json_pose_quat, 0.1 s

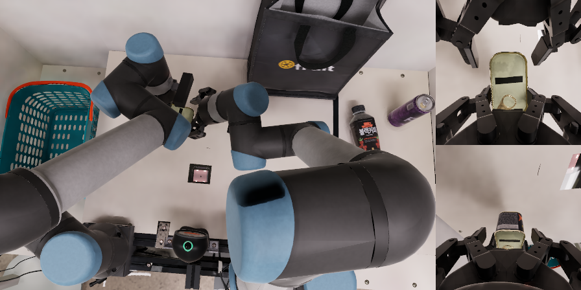R 397 63 112, 8 56 -82, -99 15 0, 80. L 404 119 95, -21 -11 -97, -97 17 19, 53. Camera 112 -39 1019, 22 2 -98, 7 -100 0
{"right": {"position": [0.397, 0.063, 0.112], "rotation": [0.224, -0.623, 0.724, 0.194], "gripper": 0.080}, "left": {"position": [0.404, 0.119, 0.095], "rotation": [0.117, 0.643, -0.756, -0.027], "gripper": 0.053}}

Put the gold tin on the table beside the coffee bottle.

{"right": {"position": [0.399, 0.077, 0.091], "rotation": [0.223, -0.624, 0.723, 0.193]}, "left": {"rotation": [0.118, 0.644, -0.756, -0.026], "gripper": 0.013}}
